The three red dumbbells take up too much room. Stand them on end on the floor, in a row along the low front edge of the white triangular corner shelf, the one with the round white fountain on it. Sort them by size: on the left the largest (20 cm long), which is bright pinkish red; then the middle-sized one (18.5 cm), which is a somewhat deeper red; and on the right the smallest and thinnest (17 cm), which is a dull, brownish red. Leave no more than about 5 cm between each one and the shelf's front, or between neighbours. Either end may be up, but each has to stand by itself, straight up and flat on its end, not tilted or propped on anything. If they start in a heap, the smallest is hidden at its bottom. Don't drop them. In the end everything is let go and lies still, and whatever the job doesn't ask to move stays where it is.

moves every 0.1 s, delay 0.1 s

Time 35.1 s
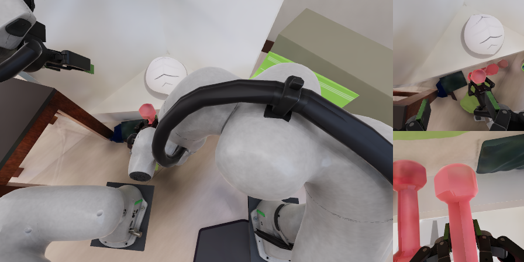C569 R447679342491551586401500489037e529555276 L421588331504588548599501490087e424546181

R499509502
R498510500
R499509501
R499508502
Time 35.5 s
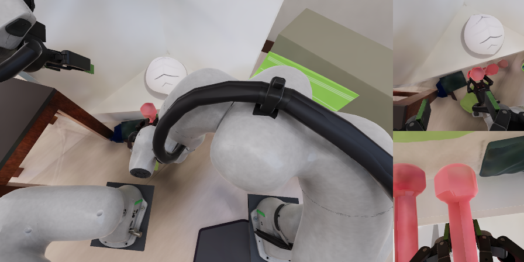C569 R447682343491551586401500490037e528558278 L421588331504588548599501490087e424546181

R499506501
R499505501
R498504501
R499504501
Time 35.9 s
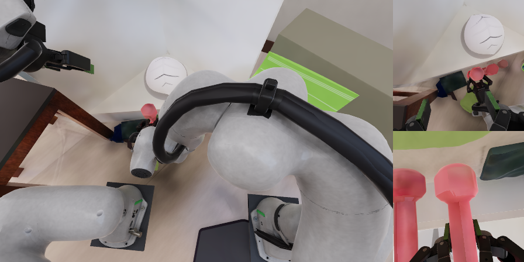C569 R447684343491551586401500490037e527559278 L421588331504588548599501490087e424546181

R499504501
R500503500
R499502501
R499502501
